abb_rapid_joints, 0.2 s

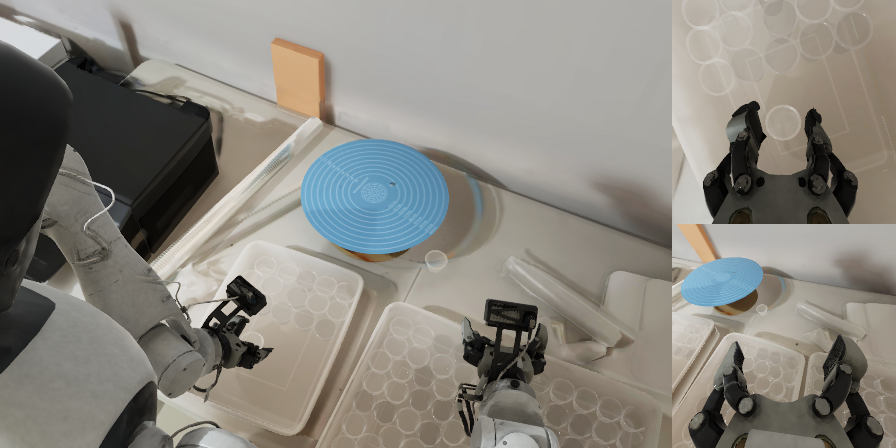R joints -96 -56 119 -99 -47 -33 32, 468 -451 201, 91 25 -34, 26 -97 0, 112. L joints 2 -96 46 -97 -81 46 49, 344 -48 29, 62 -18 -76, -28 -96 0, 57. Camera -66 -405 1108, 54 25 -81, 41 -91 0
T_ROB_R: MoveAbsJ [-96.1,-55.9,119.4,-99.4,-47.3,-32.7,32.2], vmax, fine, tool0;
T_ROB_R: g_MoveTo 111.7;
T_ROB_L: MoveAbsJ [1.8,-95.9,46.1,-96.9,-80.6,45.9,49.4], vmax, fine, tool0;
T_ROB_L: g_MoveTo 57.2;

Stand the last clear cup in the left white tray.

T_ROB_R: MoveAbsJ [-84.0,-52.3,107.0,-94.5,-48.2,-28.1,40.4], vmax, fine, tool0;
T_ROB_R: g_MoveTo 92.1;
T_ROB_L: MoveAbsJ [-2.1,-97.5,47.2,-99.0,-84.8,43.9,50.3], vmax, fine, tool0;
T_ROB_L: g_MoveTo 58.0;
